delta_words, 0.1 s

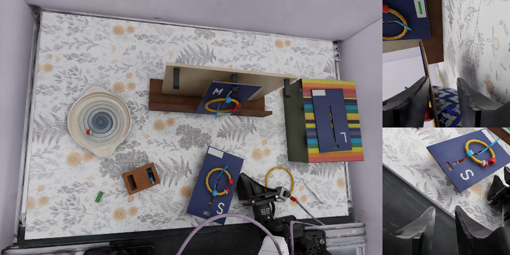R 212 536 -329, -46 22 86, 79 -35 51, 21. L 299 656 -79, -15 22 96, 0 97 -22, 31. Camera 702, 19 97 12, 98 -19 0

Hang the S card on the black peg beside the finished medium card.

R right 0 tipaway 0 close 1 L left 10 up 11 away 11 tipright 2 open 1
